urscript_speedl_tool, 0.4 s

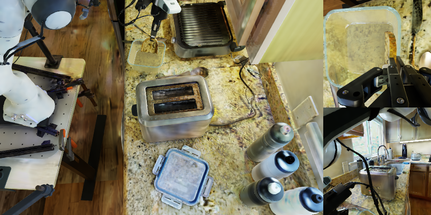R -48 801 785, -27 94 -23, 14 27 95, 8. Camera 883, -1 89 46, 100 1 0

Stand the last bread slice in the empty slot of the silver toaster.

speedl(in_tool([0.000, -0.003, -0.001, 0.00, 0.00, 0.01]), a=5)
rq_move(234)
